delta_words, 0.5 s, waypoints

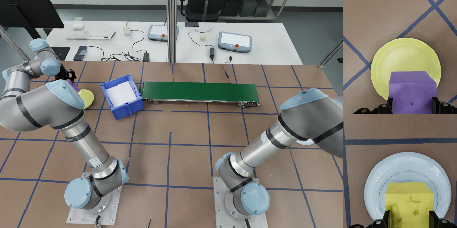R 823 934 485, 0 100 0, -100 0 3, 50. L -646 864 735, 0 100 0, 67 0 75, 50. Camera 1028, -1 85 52, 100 1 0

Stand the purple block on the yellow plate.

R left 3 down 14 away 7 close 40 L down 37 near 1 tipaway 0 close 40
